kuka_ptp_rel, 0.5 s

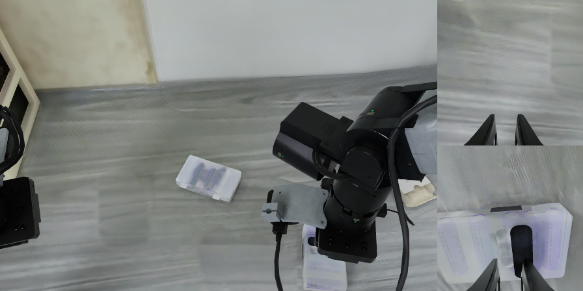R joints 48 87 50 -54 0 -27, 158 -124 34, -2 -1 -100, 97 -26 -1, 19. L joints -16 46 41 -63 -10 -24, 179 280 122, 41 6 -91, 17 -99 1, 17. Camera -59 37 551, 62 -2 -79, -6 -100 -2

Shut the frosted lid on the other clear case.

R: PTP_REL {A1 -0.01, A2 0.27, A3 -0.83, A4 1.11, A5 -0.01, A6 -0.01}
R: GRIP(17.5)
L: GRIP(18.0)
